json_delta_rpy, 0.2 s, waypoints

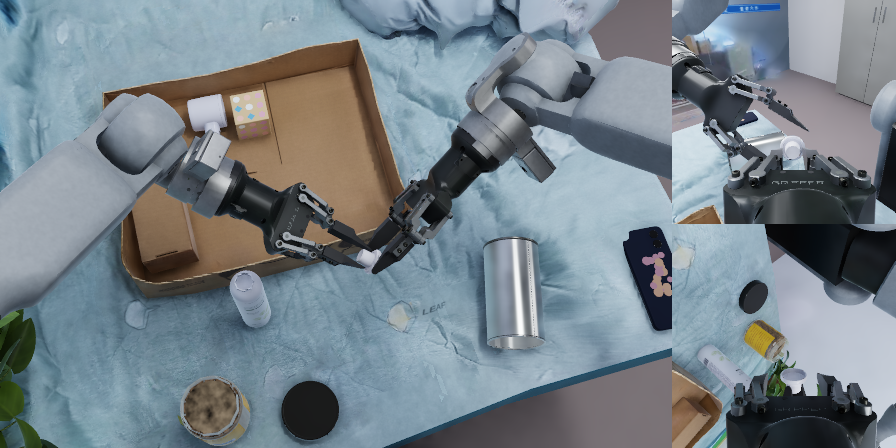R 363 -78 225, -41 82 -40, -64 5 76, 59. L 370 -62 234, -54 -74 -40, -80 60 -3, 23. Camera 93 53 1023, 38 -11 -92, -29 -96 0

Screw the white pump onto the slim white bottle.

{"right": {"position": {"x": 1.5, "y": -1.7, "z": 0.4}, "grip": 0.59}, "left": {"rotation": {"roll": 0.0, "pitch": -0.1, "yaw": 0.1}, "grip": 0.05}}
